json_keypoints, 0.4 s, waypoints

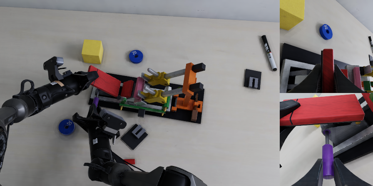R 325 159 54, 89 29 -35, -5 -70 -71, 14. L 412 177 110, 66 -57 -48, -4 -67 74, 14. Camera -1 -14 951, 40 4 -91, 10 -99 0
{"right": {"points": [218.4, 124.5, 95.9, 326.4, 170.9, 66.1, 324.5, 146.9, 41.6]}, "left": {"points": [333.0, 245.5, 168.1, 411.8, 165.3, 122.7, 413.0, 188.0, 97.5]}}

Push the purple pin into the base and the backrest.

{"right": {"points": [228.5, 123.4, 95.5, 336.1, 165.0, 61.0, 335.1, 150.9, 46.8]}, "left": {"points": [333.2, 245.0, 168.8, 412.0, 169.4, 118.1, 413.0, 182.9, 103.4]}}
